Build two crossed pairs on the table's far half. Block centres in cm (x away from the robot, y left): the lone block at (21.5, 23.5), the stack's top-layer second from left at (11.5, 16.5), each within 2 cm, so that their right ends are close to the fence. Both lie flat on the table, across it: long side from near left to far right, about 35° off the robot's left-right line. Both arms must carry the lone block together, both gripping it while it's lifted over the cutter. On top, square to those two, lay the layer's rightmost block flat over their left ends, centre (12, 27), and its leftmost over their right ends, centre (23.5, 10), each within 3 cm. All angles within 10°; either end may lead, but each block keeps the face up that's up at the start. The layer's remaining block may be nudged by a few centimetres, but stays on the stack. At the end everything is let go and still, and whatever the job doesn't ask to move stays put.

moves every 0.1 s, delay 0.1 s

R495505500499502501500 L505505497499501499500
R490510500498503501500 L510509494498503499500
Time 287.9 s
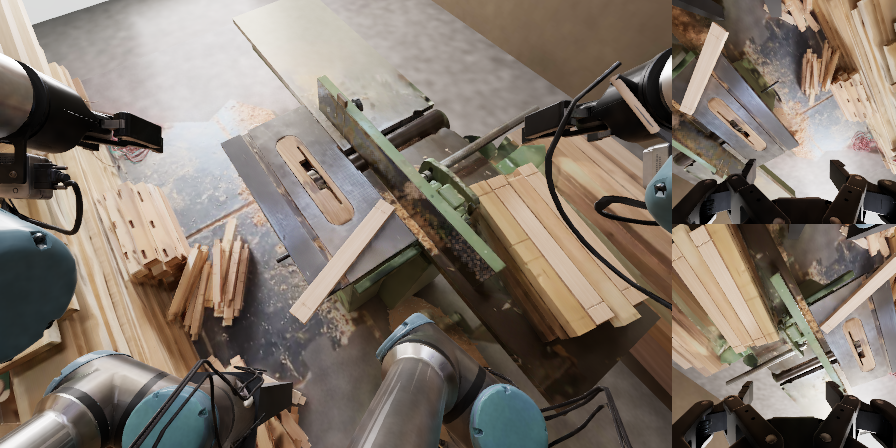C564 R578585327500588547400501497088 L425588324500589546400499502088

R476525501494508501500 L524524486495507499500
R464538501491511501500 L537536478492511500500
R448553502488516502500 L552551469488515501500
R436565502486520502500 L563562462486519502500
R428573502484523502500 L570569457484521503500
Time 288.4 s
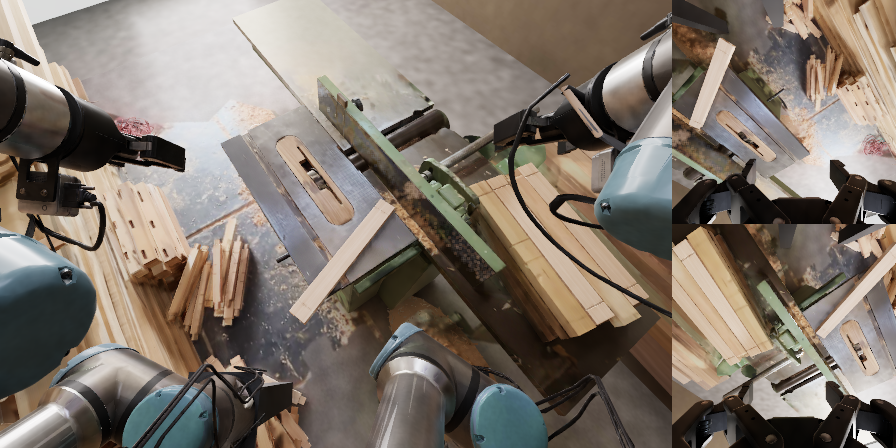C564 R570594327502591541400499506088 L434596320504591540401500510088

R423578502483525503500 L574573454483522504500
R420580502483525503494 L576575452483523505495
R419582501483525504494 L577576451483523506495
R418583501483525505493 L577577451484523507494
R418584501483525506490 L576577451484523507490
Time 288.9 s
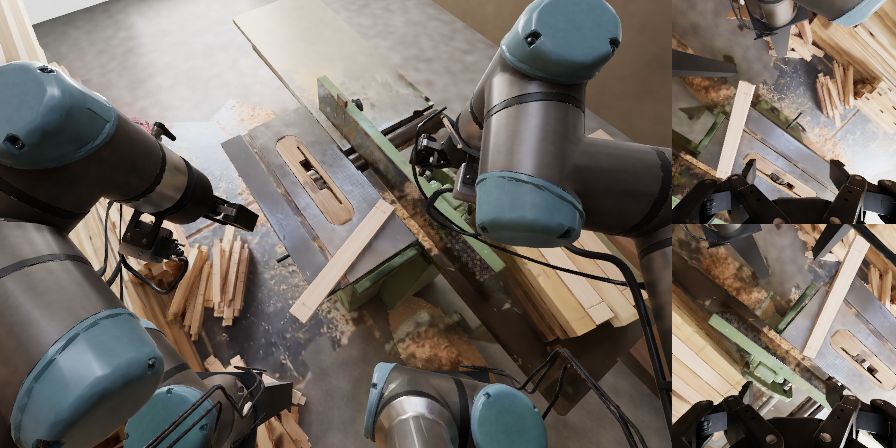C564 R545619328506598521406499533083 L459620306508598521406500535084

R423587501484524506500 L572582453485522508500
R428591500485523507500 L569586456486521508500
R438597500488519506500 L559594461488518507500
R447602499490516506500 L551600466490515507500
R461600499492512504500 L537600474493511505500
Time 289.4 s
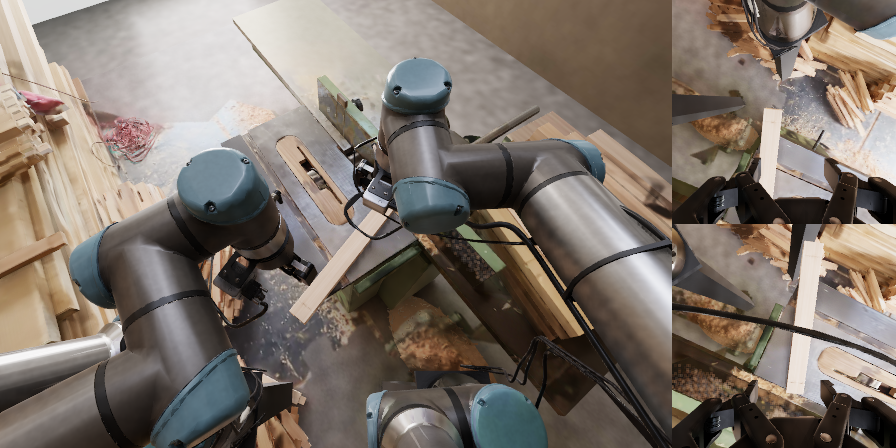C564 R524646328503600505416500554078 L480646293503600505416500555077

R472597499495509503500 L526598481495508504500
R483579498496506502500 L515580488497505502500
R490562498498503501500 L508563492498503501500
R495540498 L503541495
R497524499 L501525497
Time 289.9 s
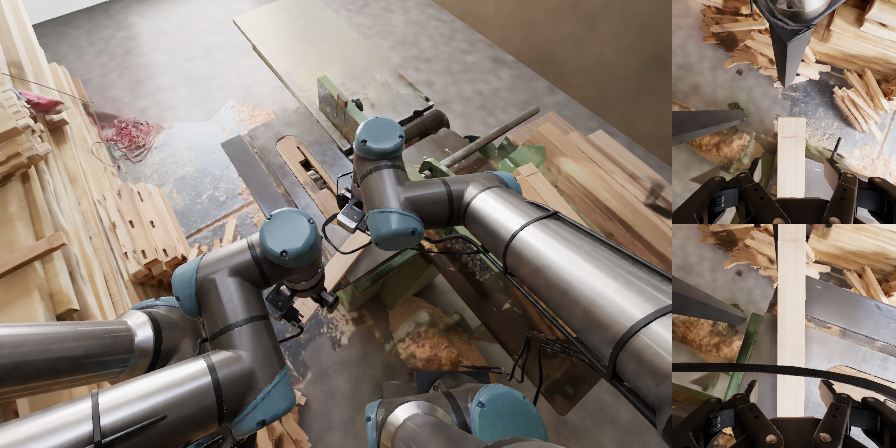C564 R517671328500600500420500560078 L486670289500600501420500560077

R498513499 L501513499
R499507500 L500507499
R499503500 L500503500
hold
hold
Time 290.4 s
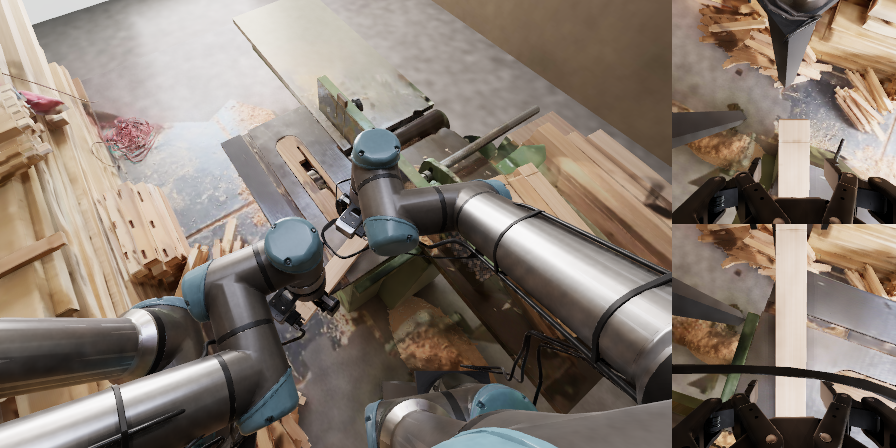C564 R517674328500600500420500560078 L486674288500600500420500560077

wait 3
R500507500 L499506501
R500513501 L498513503
R500526501500500500493 L497526504500500500493
R500537501500500500493 L496537505500500500493
R500539501500500500493 L497539504500500500493
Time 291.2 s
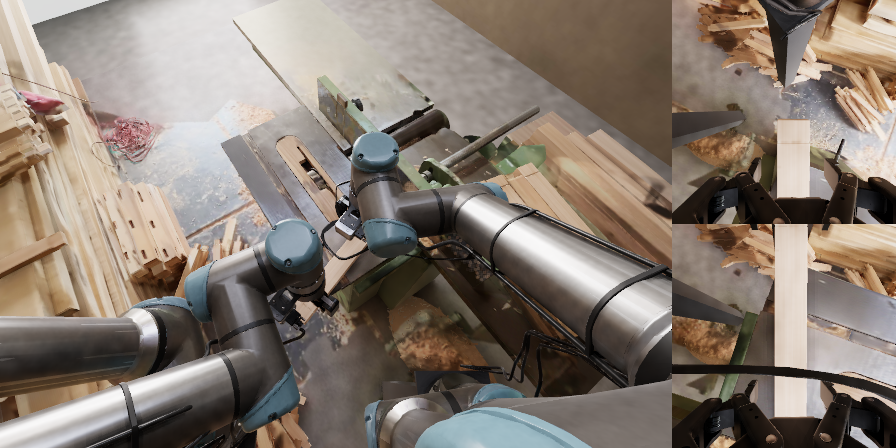C564 R516678328500600500420500560078 L486678289500600500420500561077

R500537500 L497537502
R501527500 L498527501
R501518500 L499518500
R501510500500500500460 L499510500500500500460
R500505500500500500460 L500505500500500500460
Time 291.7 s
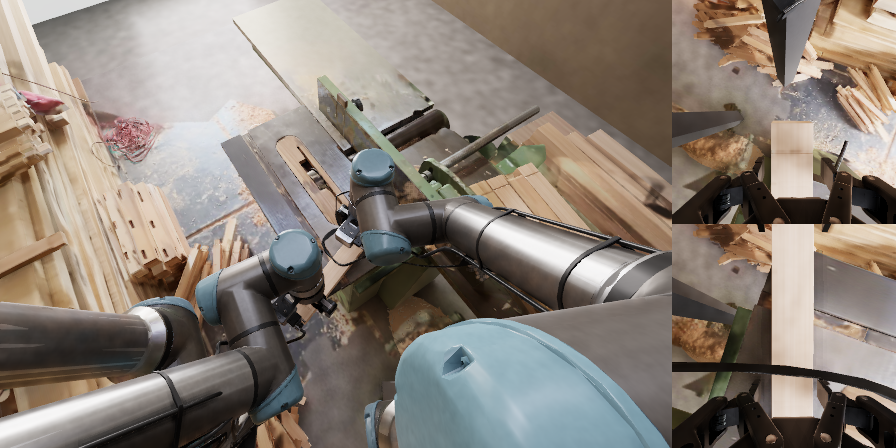C564 R516686328500600500420500560071 L485686290500600500420500561070

R500503500500500500460 L500503500500500500460
R500501500
R500500500500500500460 L500500500500500500460
R500499500500500500460 L500499500500500500460
R500493500500500500460 L498490499500500500460
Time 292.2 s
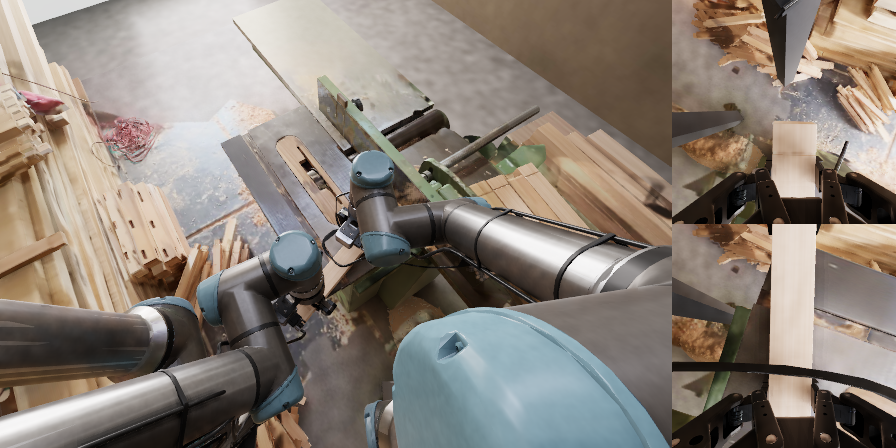C564 R516687328500600500420500560048 L485687290500600500420500561048

R500500500500500500460 L500500500500500500460
hold
L500502501
hold
hold
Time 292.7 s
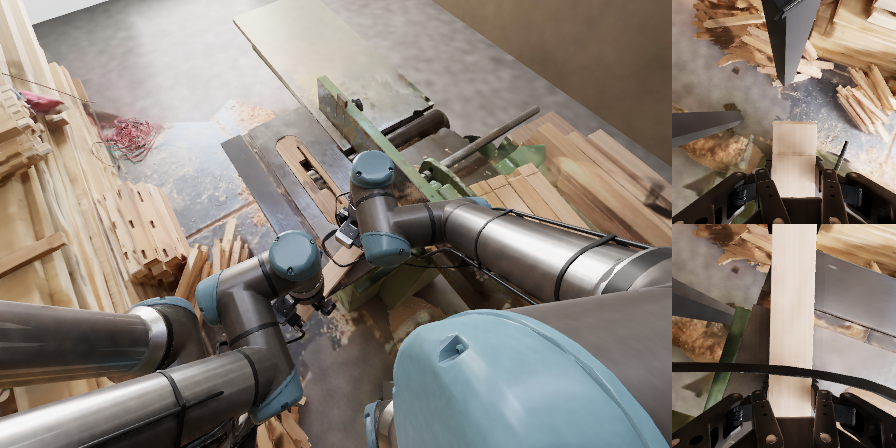C564 R516687328500600500420500560048 L485687290500600500420500561048

hold
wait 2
R500493500 L500493499
R500486500 L500486499
R500470499 L500470499
R500454500 L500455500
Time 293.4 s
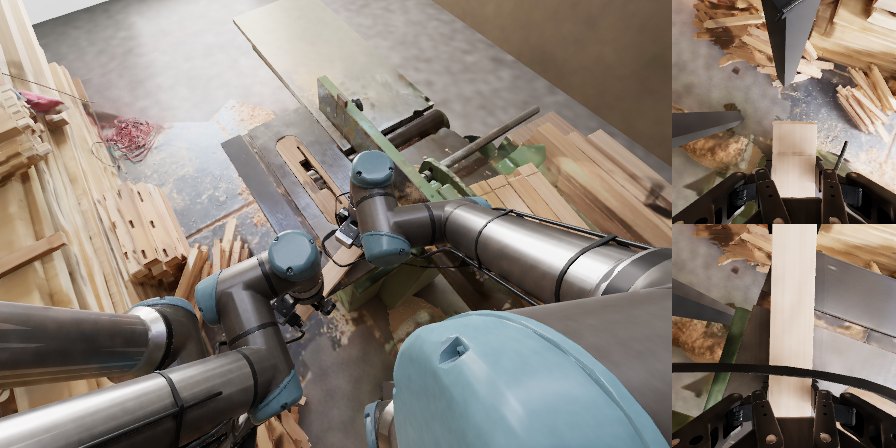C564 R516686328500600500420500560048 L485686290500600500420500561048

R500452501 L500454500
R500455501 L500456500
R500467501 L500468500
R500478501 L500479500
R500487501 L501488501
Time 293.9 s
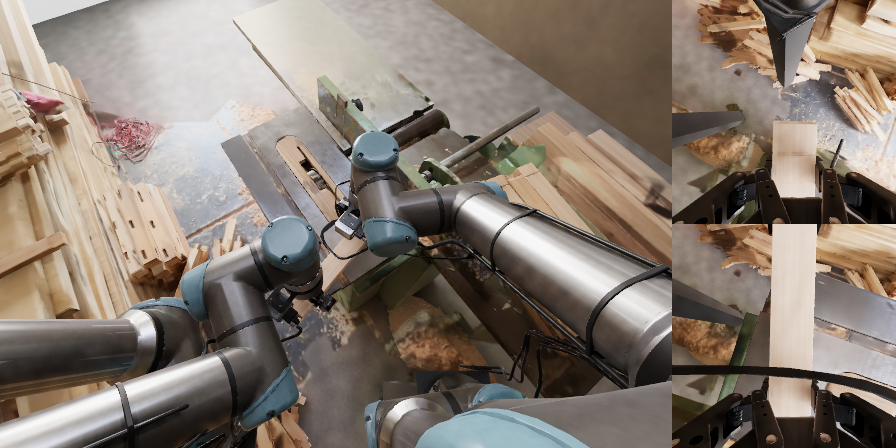C564 R516674328500600500420500560048 L485674289500600500420500561048

R500492501 L501494501
R500496501 L501497501
hold
hold
hold
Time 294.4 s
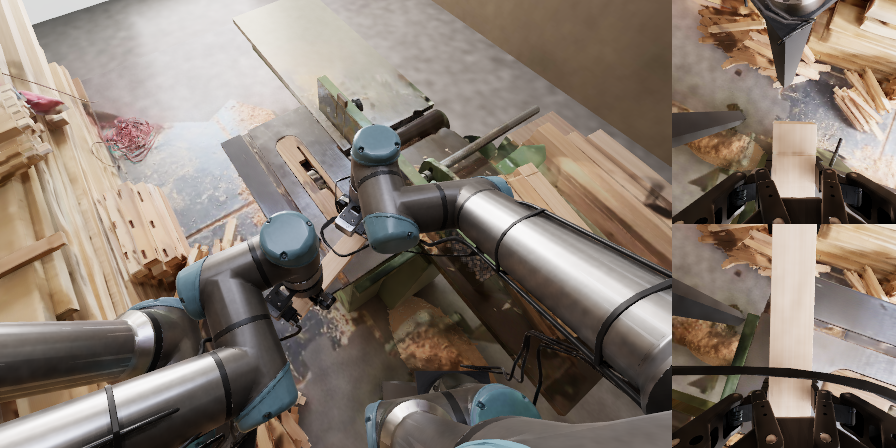C564 R516672328500600500420500560048 L485672290500600500420500561048

hold
hold
hold
hold
hold
hold
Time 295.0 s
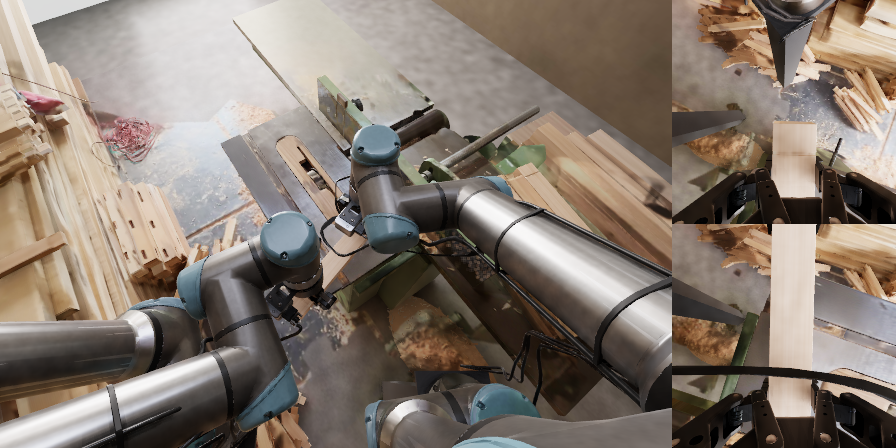C564 R516672329500600500420500560048 L485672290500600500420500560048

hold
R494499505 L493498506
R489497511500501500490 L487497512500501500490
R473492528500503500490 L470492531500503500490
R460488543500504500490 L454487548500504500490
R447485559499506500490 L440484565500506500490
R439483569499506500490 L430482577500507500490
R434484577499507500490 L425483586500507500490
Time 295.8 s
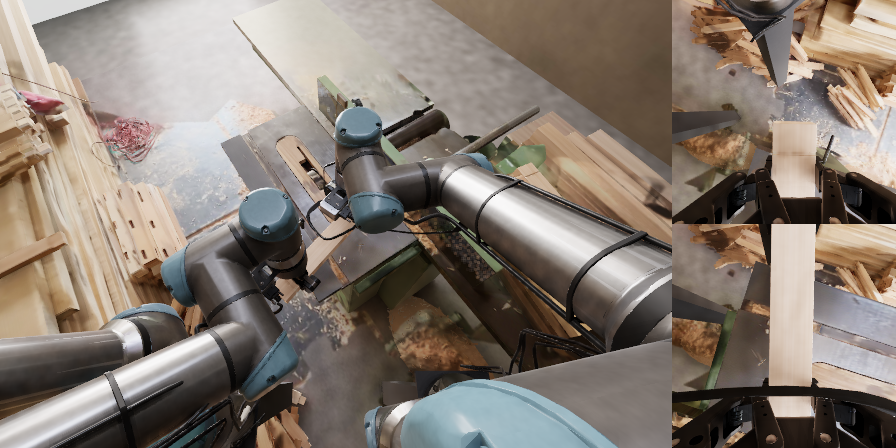C564 R508669338500600501422500563048 L475670300500600500422500563048

R432486581499507500490 L422484590500508500490
R432489584500507500490 L422487594500508500490
R433492586500507500490 L423490597500508500490
R435496589500508500490 L425495600500508500490
R437499591500508500490 L427498602500508500490
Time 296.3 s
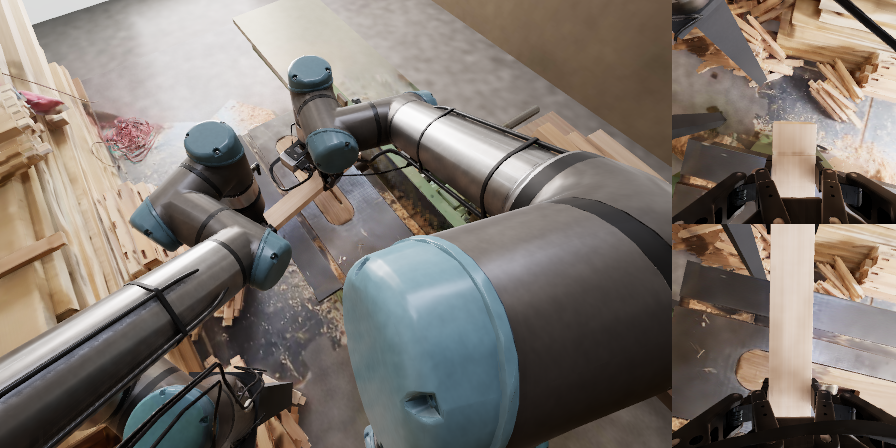C564 R486665366501600500428500569048 L450665330500600500428500569048

R439504592500508501490 L430503604500508500490
R441507593500508501490 L432506605500508500490
R444512594499507501490 L435511606500508500490
R447515595499507500490 L438514607500508499490
R450519595499507500490 L441518607500508499490
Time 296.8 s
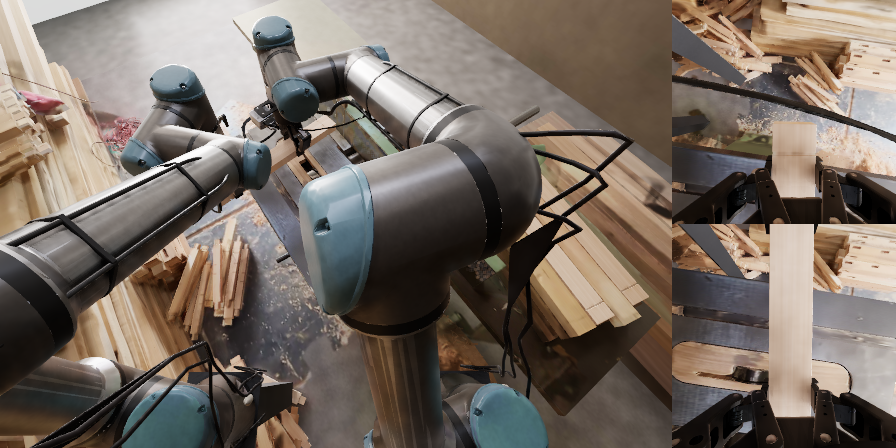C564 R468666394500600500434500575048 L430666362500600500433499575048

R452522595499507500490 L444521607500508499490
R459531588500506500490 L451529599500507500490
R465538580500506500490 L458537591499506500490
R476546559500504500490 L471544568499505500490
R486551541500503500490 L482550548499503500490
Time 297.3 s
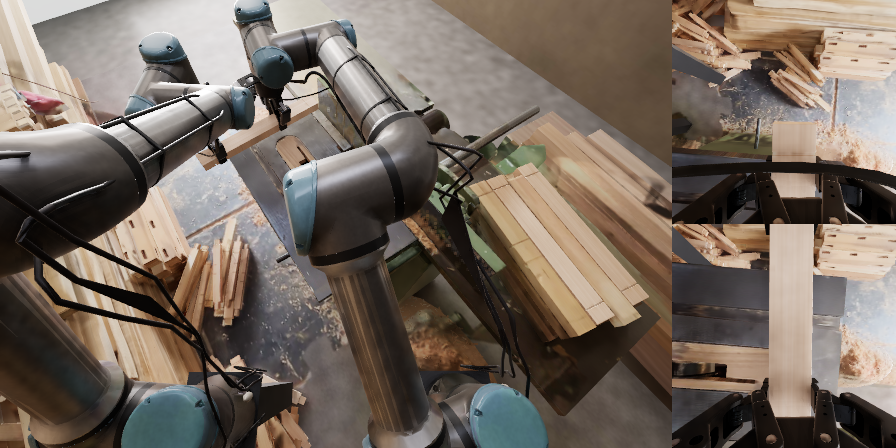C564 R456673420500600500439500579048 L416673389500600501438500579048

R493545523 L491544528
R497538511 L496536516
R499526505 L498523508
R500516501 L499514504
R500509500 L500507503
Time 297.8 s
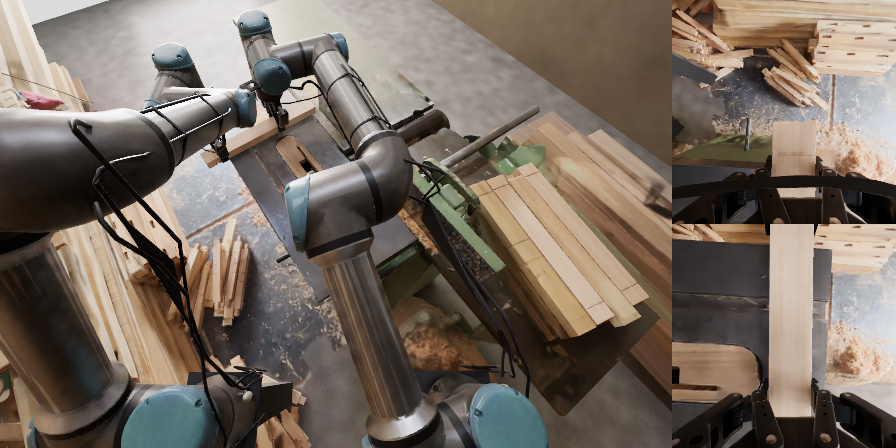C564 R453685428500600501440499580048 L412686398500600500440500580048

R500505499 L500503502
R501504499
R501503498
R501503499
R501503498
R501503498
R501503498
R501502498
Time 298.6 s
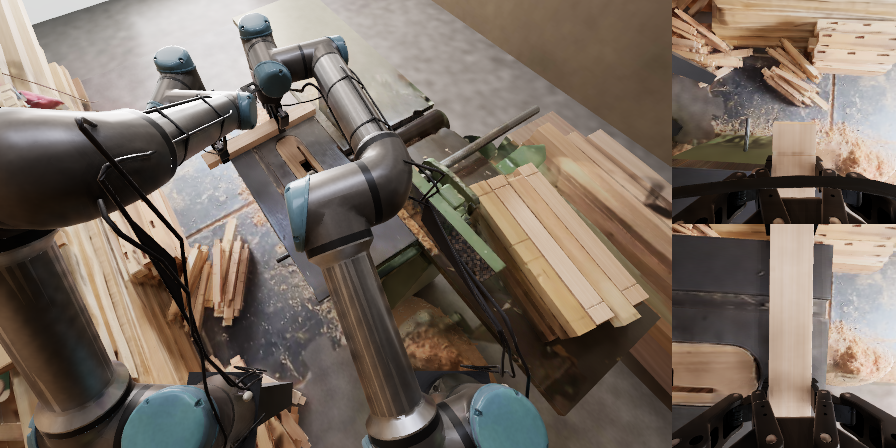C564 R453686428500600501440499580048 L412687399500600500440500580048

hold
hold
hold
hold
R500499499499500500523 L500498501501501500523
R500499499499500500523 L500498501501501500523
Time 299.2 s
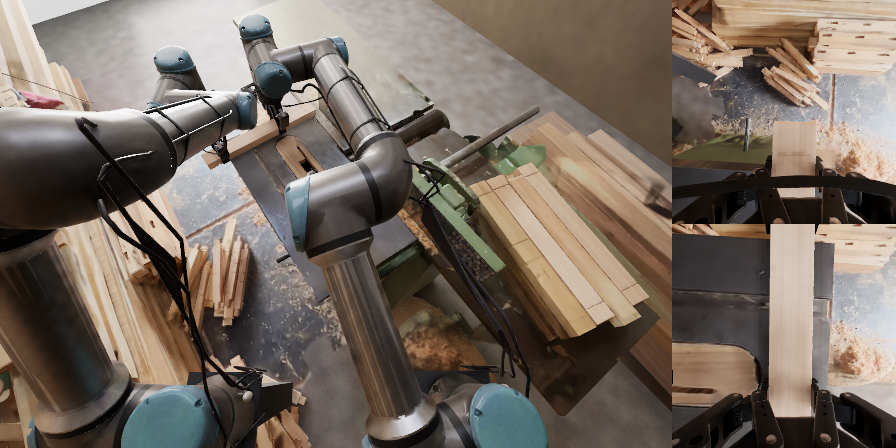C564 R453687428500600501440500580048 L412687399500600500440500580048

R500499499499500500523 L500498501501500500523
R500500499499500500523 L500498500500500500523
R500494499500500500518 L500497499500500500520
R500486500 L500495498
R503465499500499500500 L500490498
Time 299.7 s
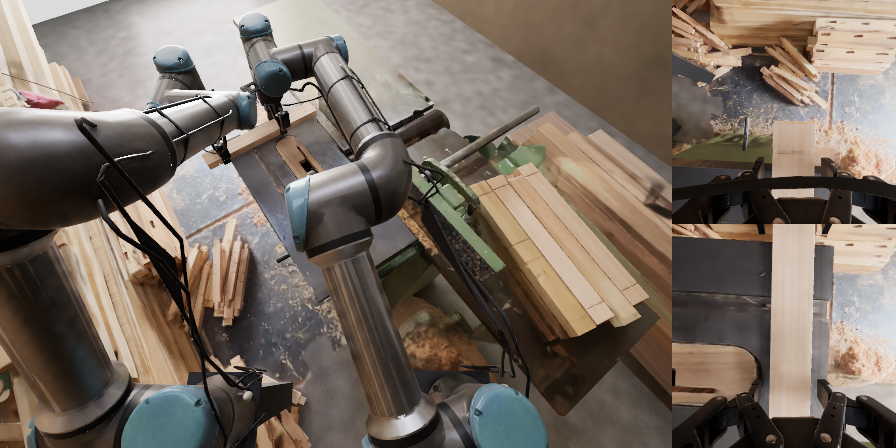C564 R453686427500600500440500580071 L412686399500600500440500580071

R506444498 L500486499
R521425492500494500500 L500478499
R537413485500490500500 L500472500
R552408479500486500500 L500463499
R562408474500484500500 L499457498
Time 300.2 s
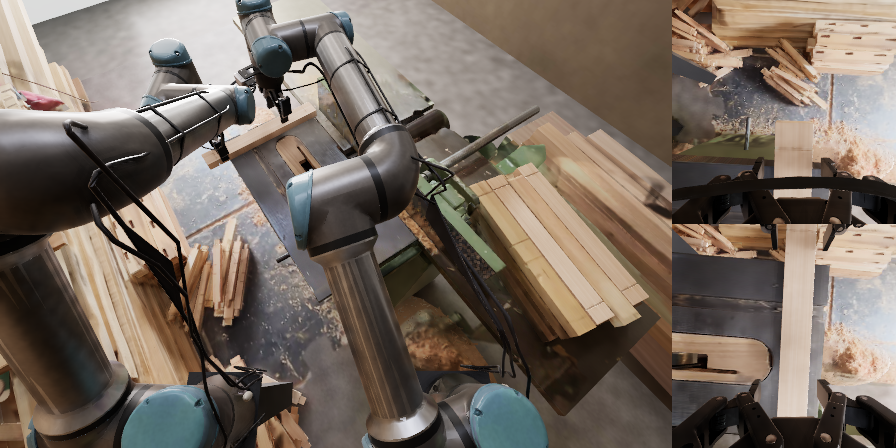C564 R457670426500600500437500578071 L412681399500600500440500580071

R573415469500481500500 L498452493501500498500
R581422465501479500500 L496448489503500496500
R591438461501476500490 L493448481505500493500
R598452457501474500490 L491449476506500491500
R604469455500472500482 L489453468507500489500
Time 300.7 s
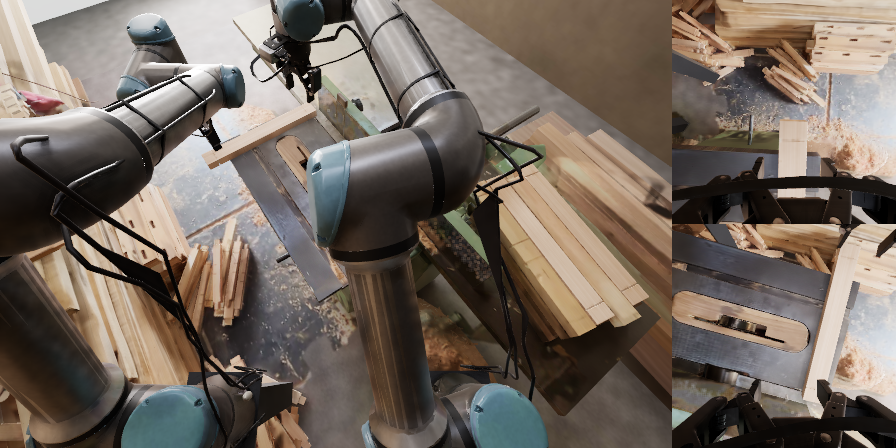C564 R479646417500600500423500563071 L412667397503600503440500580071

R607482453500471500482 L487456464508500488500
R609492452500470500482 L486458462509500487500
R610498451500470500484 L485459460510500487500
R610501451500470500483 L485460460510500487500
R610502451500470500484 L485460459510500487500
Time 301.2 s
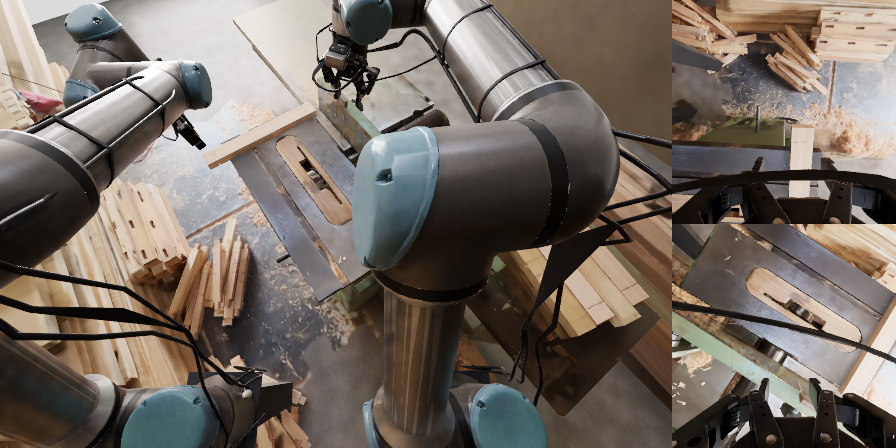C564 R514640403500600499406500535045 L407653385517598512440500580071

R610503451501470500483 L485460459510500487500
R610503451501470500484 L485460459510500486500
R610503451501470500483 L485460459510500486500
R610503451500470500484 L485460459510500486500
R610504451500470500483 L486461460510500487500
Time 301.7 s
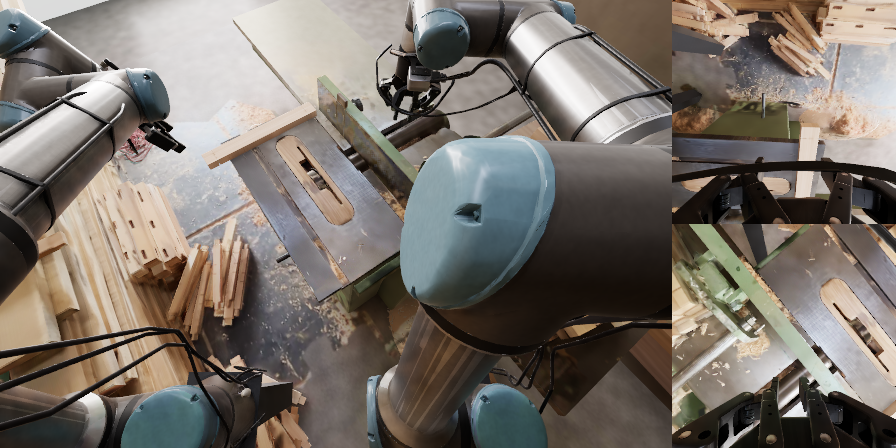C564 R548641389500600500400500504028 L403640373530593522440500580071

R610504451500470500484 L486463461510500487500
R610505451500470500483 L487466464509500488500
R610506451500470500484 L489469467508500489500
R600516455500474500488 L490474472506500491500
R590527459500478500489 L492478477505500492500
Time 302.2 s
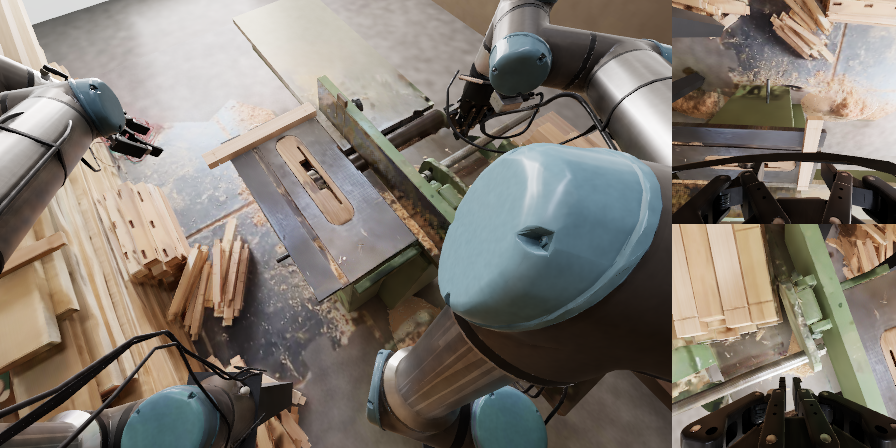C564 R581642376500600500404499473005 L399630362542585531440500580071

R567531469501485500500 L494484483504500494500
R548532477501491500500 L496488487503500496500
R529523485501495500500 L497493491502500497500
R516515491 L499496495
R509509495 L499499497
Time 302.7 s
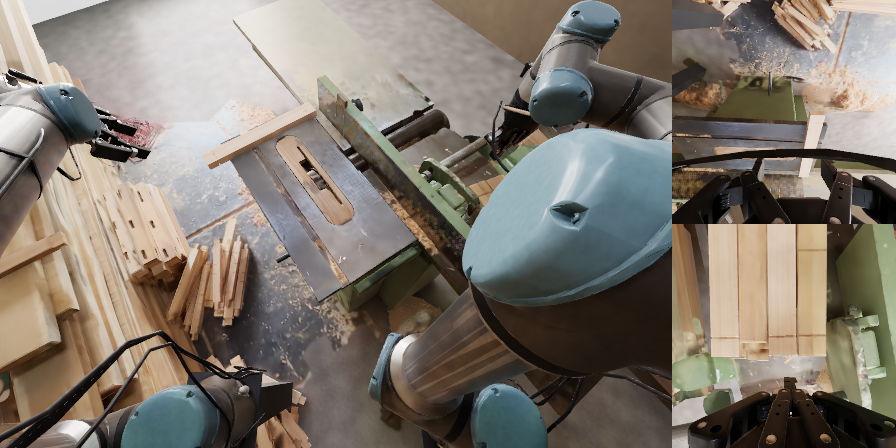C564 R597650369499600500408500461000 L398626358546582534440500580071

R504505497
R502503498
R501502499
hold
hold
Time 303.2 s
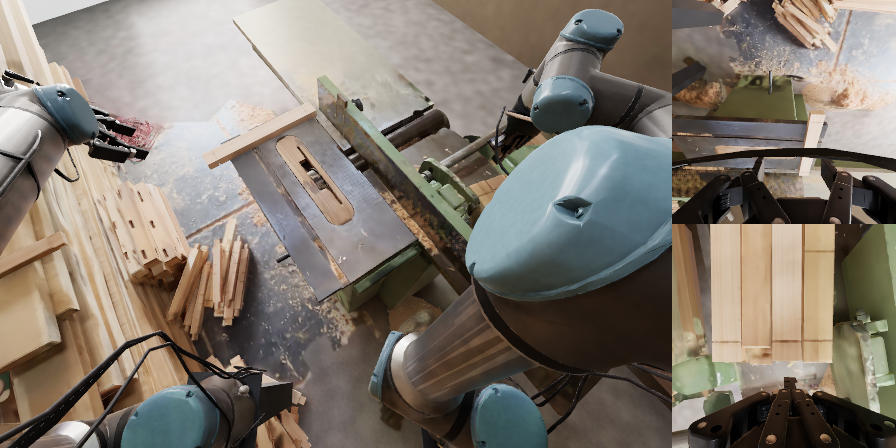C564 R599652368499600500408500460000 L398625358546582535440500580071

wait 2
R500507501
R501515502
R501529503
R502541503
R504541496
R506536489
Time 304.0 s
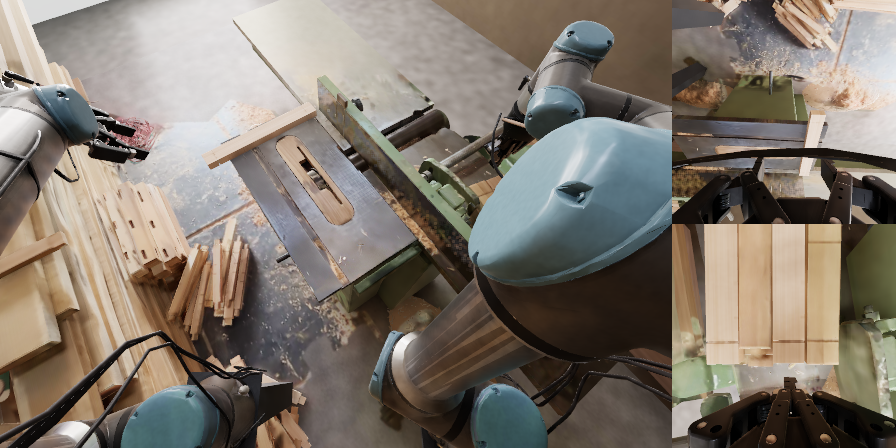C564 R599659368499600500408500461000 L398626358546582534440500580071

R509525480
R512516472
R517508461
R521503451
R524501444
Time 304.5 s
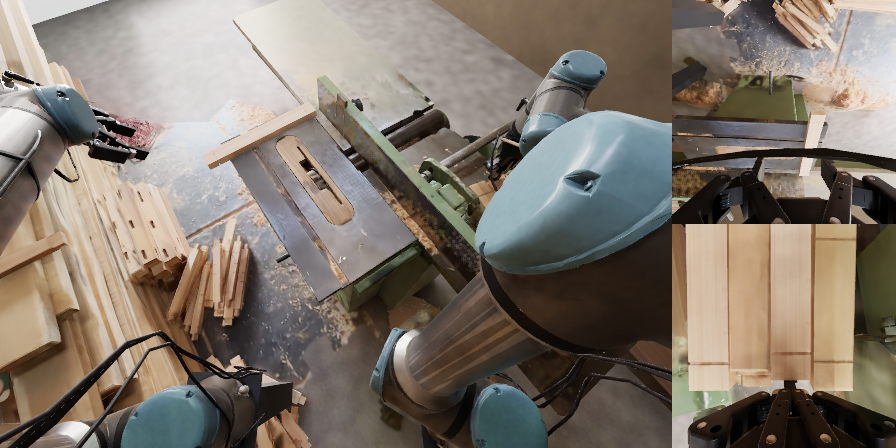C564 R602665362499600500408499461000 L397626358546582534440500580071

R526500439
R526499436
R527499435
R527499434
R527499434
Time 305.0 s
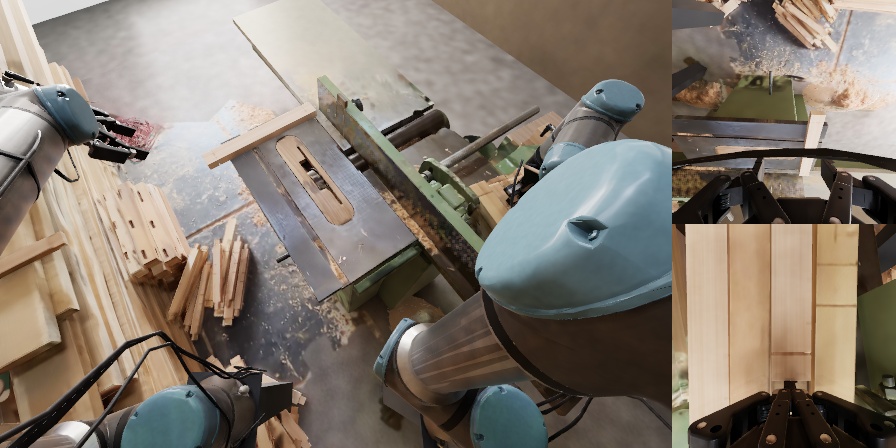C564 R611665342499600500408499461000 L397626358546582534440500580071

R524499442
R520499450
R514493466
R508487479
R506470485
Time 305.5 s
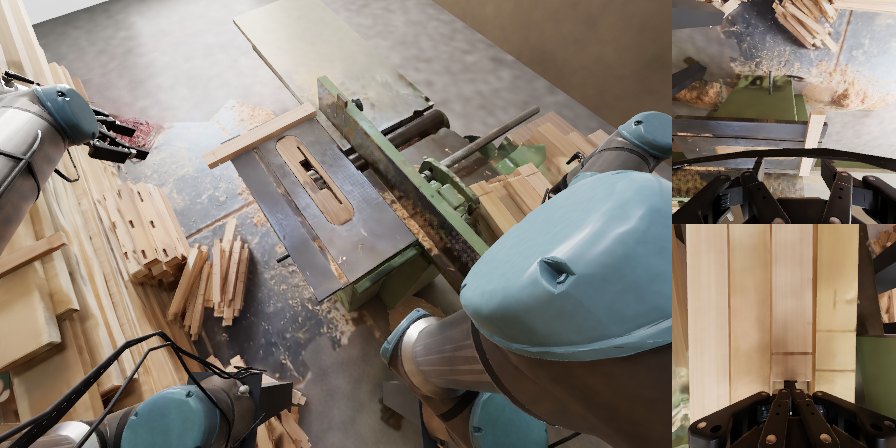C564 R617665328499600500408500461000 L397626358546582534440500580071

R505454486
R515457465500500499514
R525466443500500499509
R533478422500500499529
R538489408500500500529
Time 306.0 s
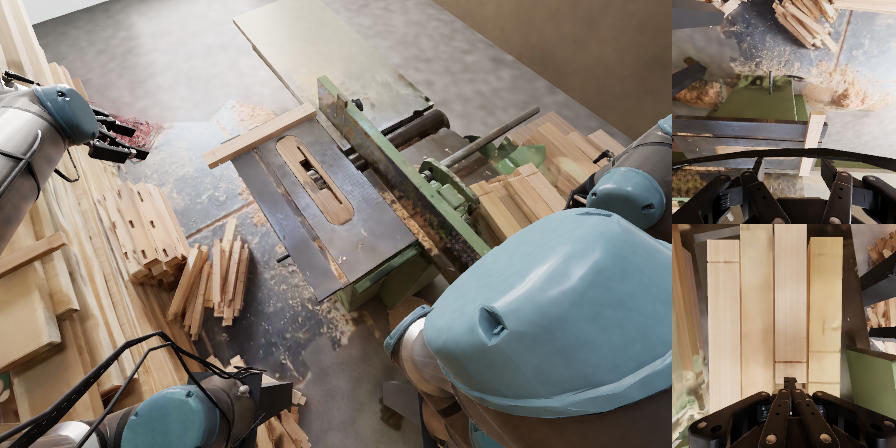C564 R621655319500600500408500461006 L397626358546582534440500580071

R540495401500500500538
R541498398500500500540
R538499403500500500540
R535500410500500500535
R528500428500500500527
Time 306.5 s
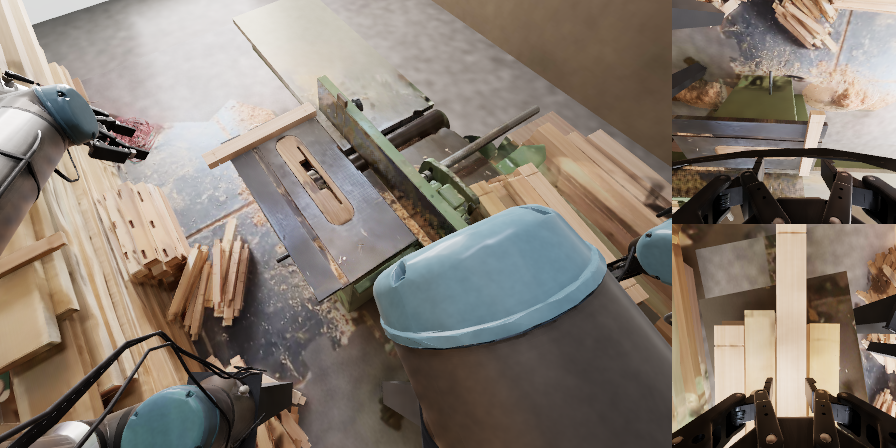C564 R635653288500600500408500461050 L397626358546582534440500580071

R521500444500500500520
R513500464500500500508
R508500479500500500506
R504499489
R502499495
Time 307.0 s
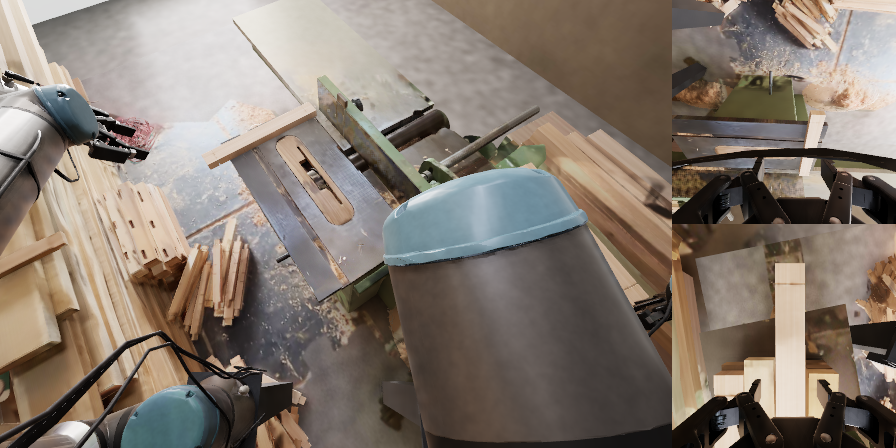C564 R640653275500600500408500461071 L397626358546582534440500580071

R500499497
hold
hold
hold
hold
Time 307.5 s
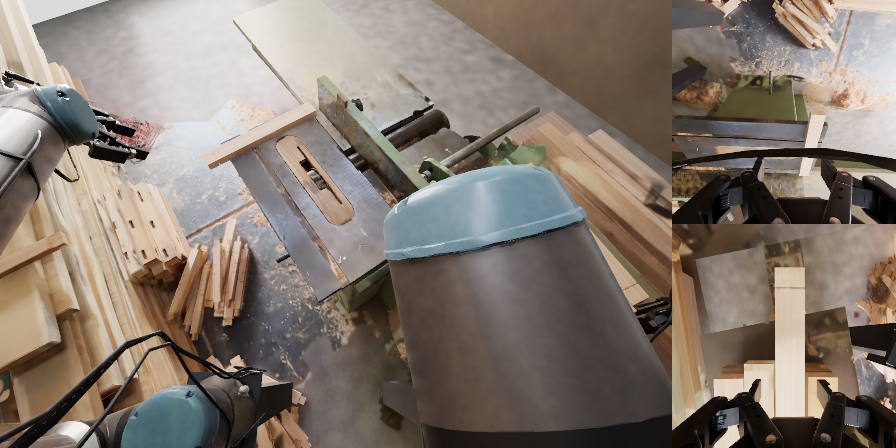C564 R640653274500600500408500461070 L397626358546582534440500580071

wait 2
R502502495
R504503489
R509508477
R513513466
R511522469
R509531476
R505536486
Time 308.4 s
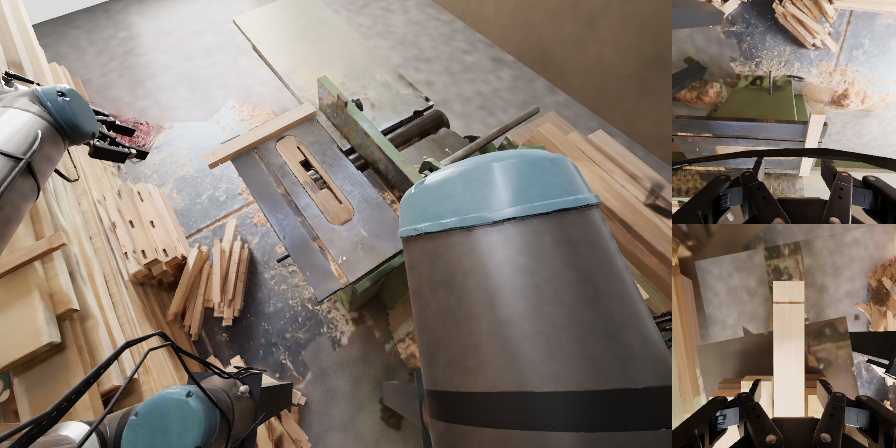C564 R643656267500600500408500461070 L397626358546582534440500580071

R502539494
R498531504
R495522512
R493513516
R493507518
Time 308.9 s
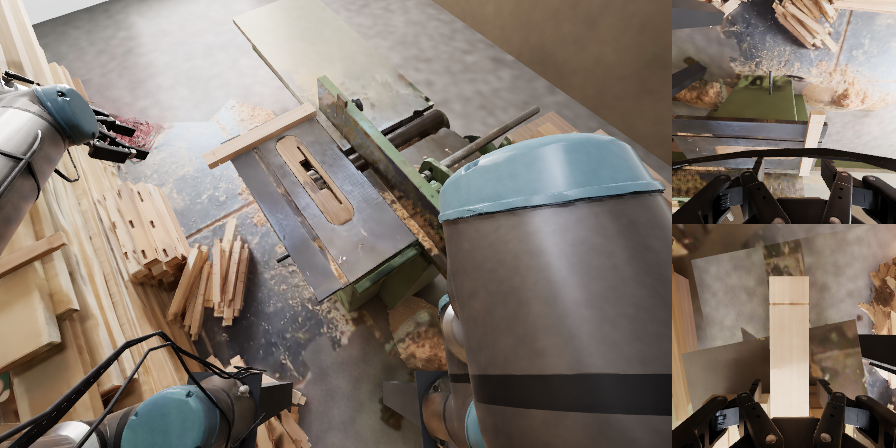C564 R642666267500600500408500461070 L397626358546582534440500580071

R494503514
R496502510
R498501506500500500460
R499501503500500500460
R500501501500500500460
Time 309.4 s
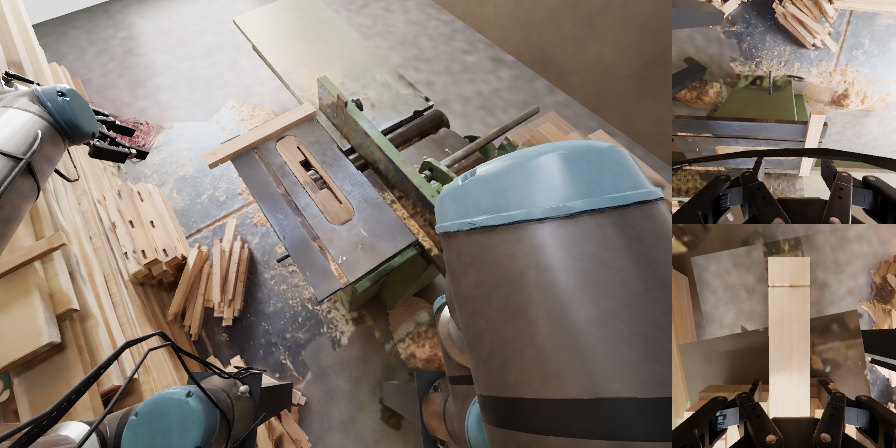C564 R641666270500600500408500461070 L397626358546582534440500580071

hold
R501500500500500500460
R501500500500500500460
R500494500500500500460
R500489500500500500460
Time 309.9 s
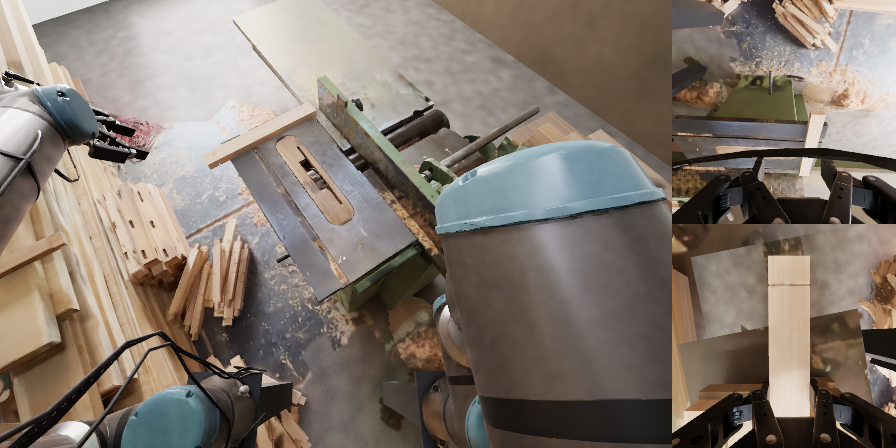C564 R641667270500600500408500461048 L397626358546582534440500580071

R500476500
R501463500
R501454500
R501448500
R501453500
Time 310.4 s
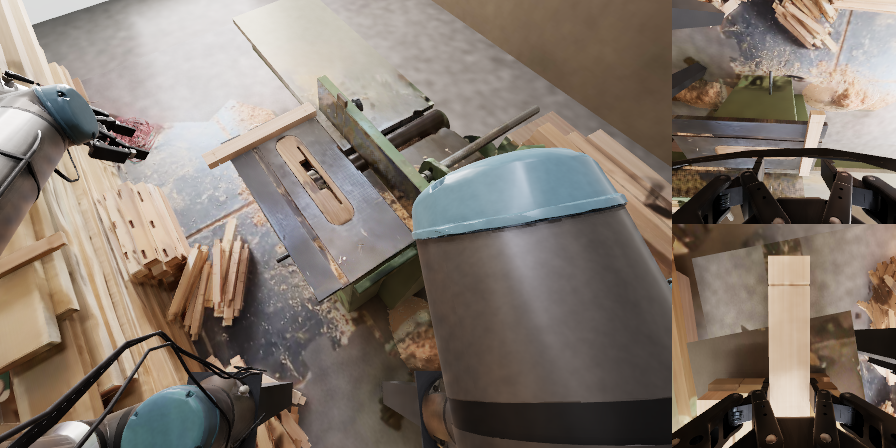C564 R641659270499600500408500461048 L397626358546582534440500580071

R501459500
R501471500
R501481500
R501489500
R501494500
